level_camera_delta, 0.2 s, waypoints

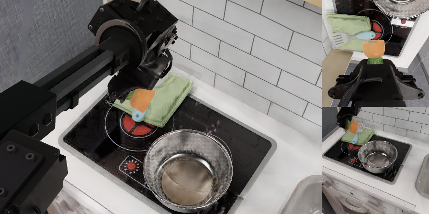R -49 469 383, -28 93 25, -47 9 -88, 26. Camera 582, 0 81 59, 100 0 0

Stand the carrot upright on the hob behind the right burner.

R533499503509510515474
